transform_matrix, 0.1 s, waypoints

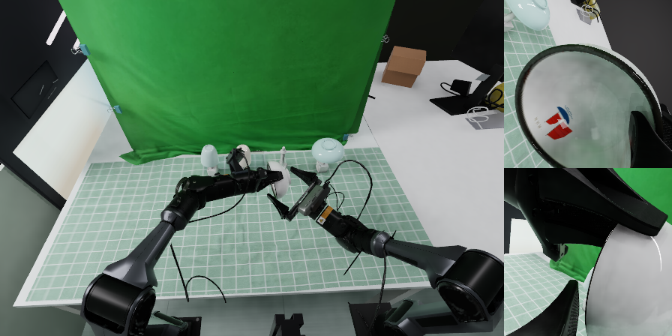R 326 -18 279, 68 73 11, 70 -68 21, 99. L 321 5 323, 33 -92 -22, -35 -33 87, 11. Camera -84 70 855, 64 0 -77, -3 -100 -2
right matrix: -0.229 0.699 0.677 0.326 0.069 -0.682 0.728 -0.018 0.971 0.213 0.108 0.279; gripper: 0.099
left matrix: 0.877 -0.352 0.327 0.321 0.208 -0.334 -0.919 0.005 0.433 0.874 -0.219 0.323; gripper: 0.011

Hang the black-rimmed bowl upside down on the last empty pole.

right matrix: -0.220 0.703 0.677 0.341 0.073 -0.680 0.730 -0.004 0.973 0.210 0.098 0.278; gripper: 0.100
left matrix: 0.877 -0.349 0.329 0.321 0.208 -0.341 -0.917 0.005 0.432 0.873 -0.227 0.322; gripper: 0.003
